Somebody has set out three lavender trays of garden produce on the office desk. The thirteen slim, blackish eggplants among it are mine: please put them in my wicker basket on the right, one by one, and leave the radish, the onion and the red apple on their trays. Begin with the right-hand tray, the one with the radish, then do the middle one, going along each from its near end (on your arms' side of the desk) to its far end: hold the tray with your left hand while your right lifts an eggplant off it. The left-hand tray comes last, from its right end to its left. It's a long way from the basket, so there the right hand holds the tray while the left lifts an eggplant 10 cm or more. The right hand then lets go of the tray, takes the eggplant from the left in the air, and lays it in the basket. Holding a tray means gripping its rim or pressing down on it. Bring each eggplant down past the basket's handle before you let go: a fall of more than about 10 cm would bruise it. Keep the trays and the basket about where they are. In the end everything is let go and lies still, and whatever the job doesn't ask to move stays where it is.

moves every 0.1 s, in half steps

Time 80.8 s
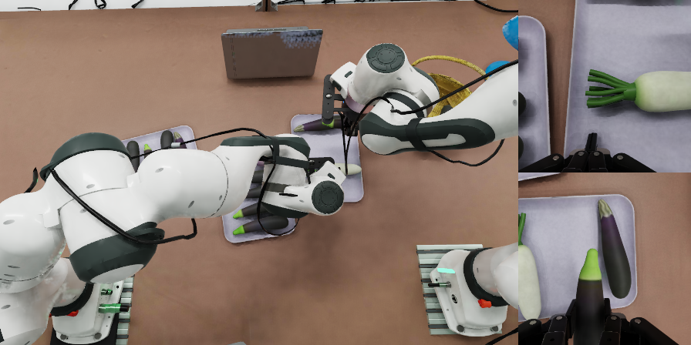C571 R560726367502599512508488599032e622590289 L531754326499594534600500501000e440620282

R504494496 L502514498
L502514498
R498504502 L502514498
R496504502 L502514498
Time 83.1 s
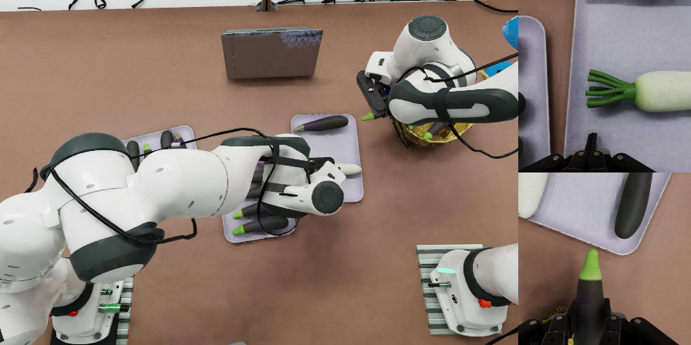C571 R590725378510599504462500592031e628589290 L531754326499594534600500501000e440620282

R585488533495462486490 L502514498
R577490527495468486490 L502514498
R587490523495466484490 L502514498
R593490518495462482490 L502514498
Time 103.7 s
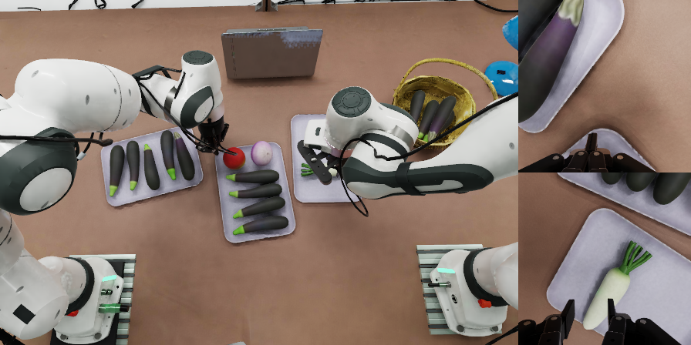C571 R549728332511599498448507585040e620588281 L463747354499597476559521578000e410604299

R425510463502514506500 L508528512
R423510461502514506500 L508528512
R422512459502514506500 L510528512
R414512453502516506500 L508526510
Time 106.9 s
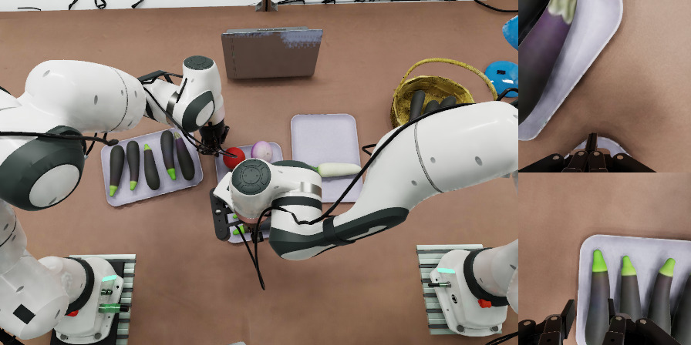C571 R492732296498600496478504598040e594603291 L463751354499597476559520579000e411606300

R494504510508500498500 L502512502
R494504506508500498500 L502512502
R496502504 L502512502
L502512502
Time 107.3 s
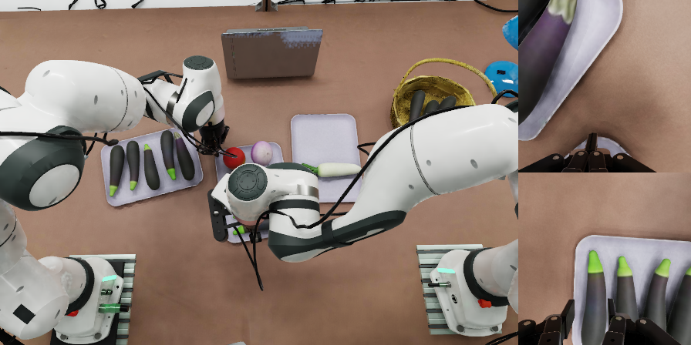C571 R491733296498600499479501598040e593603290 L463751354499597476559520579000e411606300

L502512502
L502512502
L502512502
L502512502
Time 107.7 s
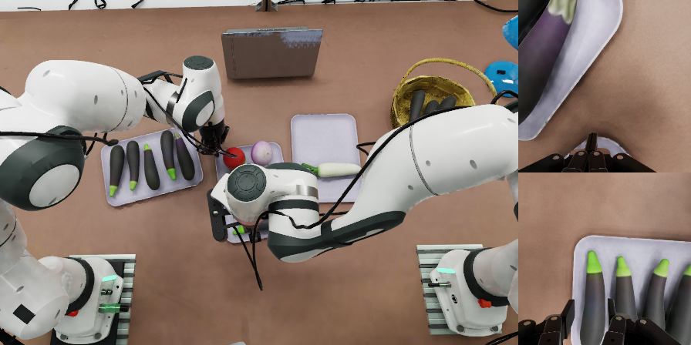C571 R491733297499600500479500598040e593604290 L463751354499597476559520579000e411606300

L502512502
L502512502
R502516500500498498500 L502512502
R500532500500496496500 L502512502
R496562498 L502512502
R492584498 L502512502
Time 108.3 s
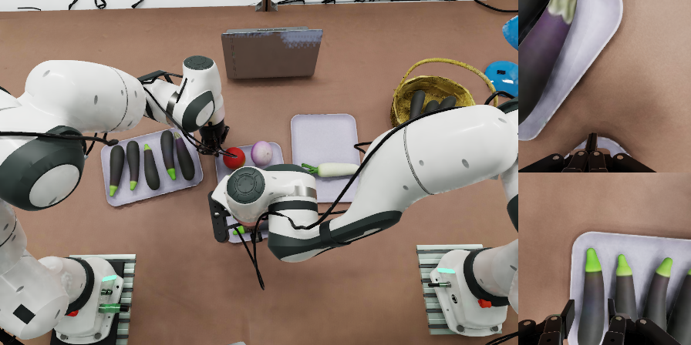C571 R492737297501600500477500597040e591605291 L463751354499597476559520579000e411606300

R488570496 L502512502
R486572495 L502512502
R488568498 L502512502
R490558498 L502512502
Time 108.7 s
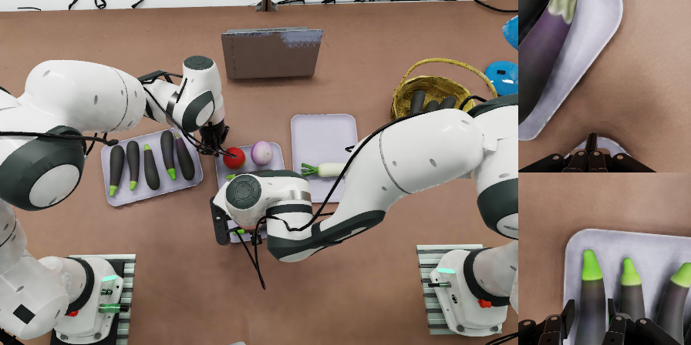C571 R492748297502600500477501597040e586611294 L463751354499597476559520579000e411606300

R492550498 L502512502
R492532498 L502512502
R492516498 L502512502
R490504498500500506460 L502512502
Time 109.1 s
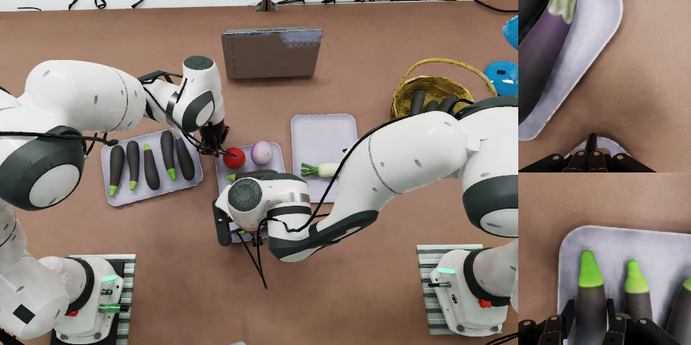C571 R492754297503600499477501597040e584614295 L463751354499597476559520579000e411606300

R490498498500500506460 L502512502
R490496498500500506460 L502512502
R492496498500500504470 L502512502
R496496498500500504470 L502512502
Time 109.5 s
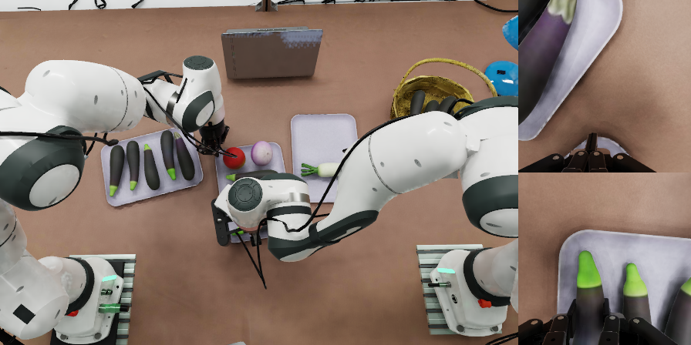C571 R491753297501600499477501597029e584614295 L463751354499597476559520579000e411606300

R500498498500500502470 L502512502
L502512502
R506498500 L502512502
R506478500 L502512502
R508460500 L502512502
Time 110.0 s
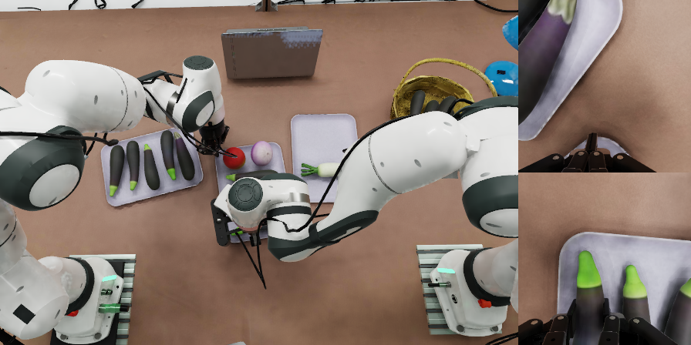C571 R491753297500600499477501597029e584613295 L463751354499597476559520579000e411606300

R514426509 L502512502
R522394513 L502512502
R545374524 L502512502
R571368529 L502512502
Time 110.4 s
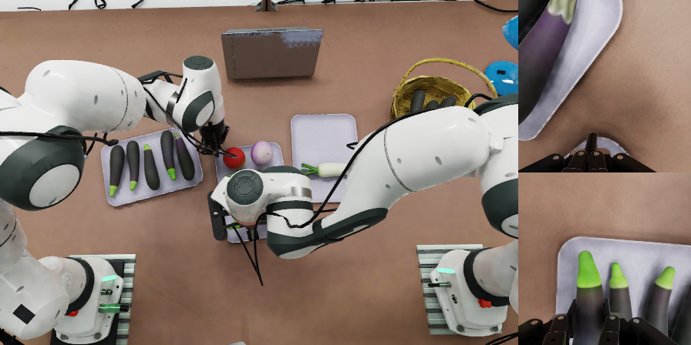C571 R490742300498600501478498597029e589608293 L463751354499597476559520579000e411606300

R597376534496500496490 L502512502
R613388534496498496490 L502512502
R595424520496498496490 L502512502
R572454503496498496490 L502512502
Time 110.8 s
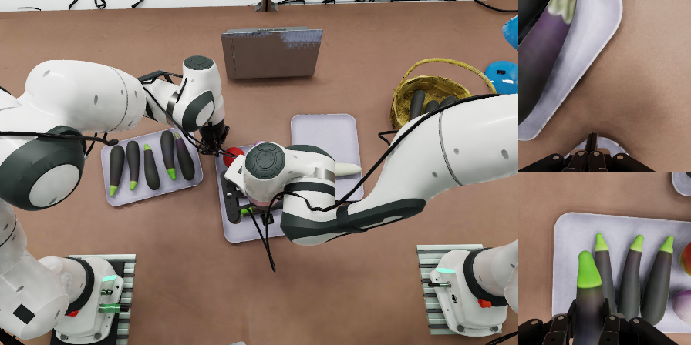C571 R499727308498600502478497598029e600599290 L463751354499597476559520579000e411606300

R546478488494498496490 L502512502
R531490479492498496490 L502512502
R523494481492496496490 L502512502
R521492485492498496490 L502512502
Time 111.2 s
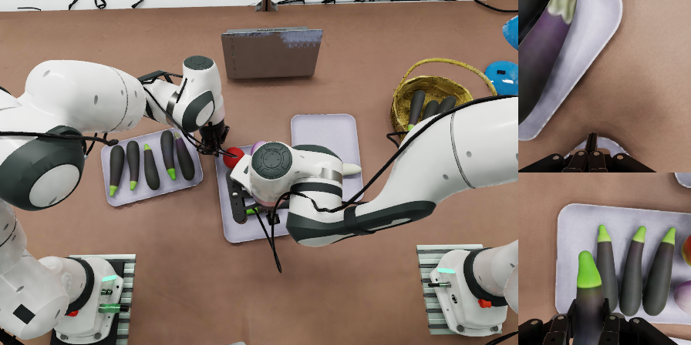C571 R502727306499600501478499598029e602597288 L463751354499597476559520579000e411606300

R516490491494498498490 L502512502
R512488494 L502512502
R510490498 L502512502
R506494498 L502512502
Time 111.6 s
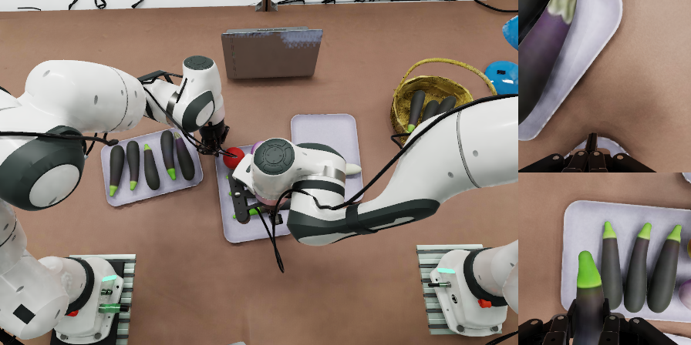C571 R504725306500600499477501597029e604596288 L463751354499597476559520579000e411606300

L502512502
L502512502
L502512500
L502512500
R496502502 L502512500
R496502502 L502512500
R496502502 L502512500
R496502502 L502512500
R496502502 L502512500
R496502502 L502512500
R519496521500500498490 L502512500
R543492540502498496490 L502512500
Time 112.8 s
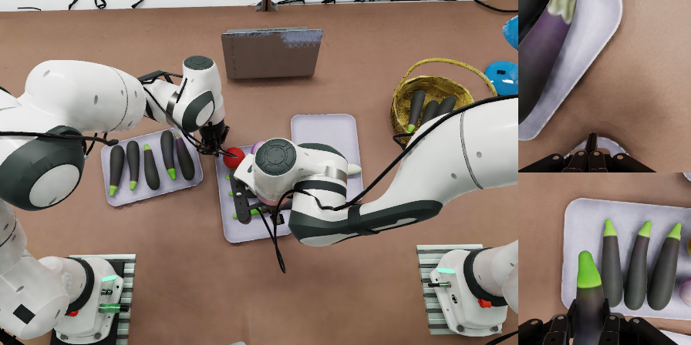C571 R505725306500600499477501597029e605595287 L463751354499597476559520579000e411606300

R548490542 L502512500
R568490549502496494490 L502512500
R580488547504496494490 L500512500
R592488548504496494490 L500512500
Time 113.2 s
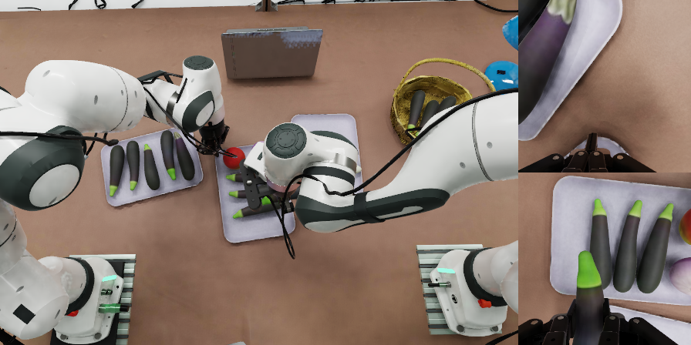C571 R513725314503600499476502597029e608594287 L463751354499597476559520579000e411606300

R577490537504496494490 L500512500
R579488537506496494490 L502512500
R581490539506496494490 L500512500
R588490543504496494490 L500512500
